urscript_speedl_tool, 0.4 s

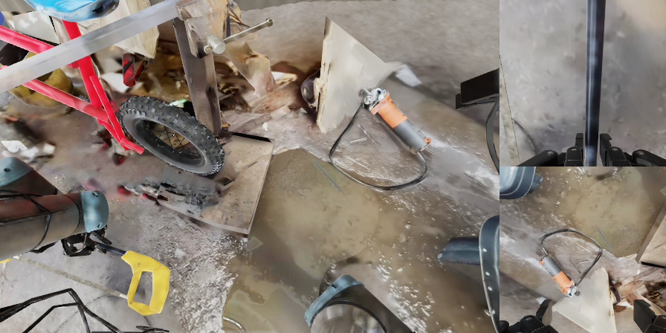R 342 325 290, 1 88 47, -100 1 1, 88. L -402 790 207, 27 94 -22, 27 14 95, 21. Camera 850, -1 87 50, 100 1 0

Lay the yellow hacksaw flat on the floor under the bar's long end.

speedl(in_tool([0.000, 0.000, 0.000, 0.00, 0.00, 0.00]), a=5) # right
rq_move(0) # right
speedl(in_tool([0.008, 0.003, 0.021, 0.00, 0.00, 0.00]), a=5) # left
rq_move(254) # left
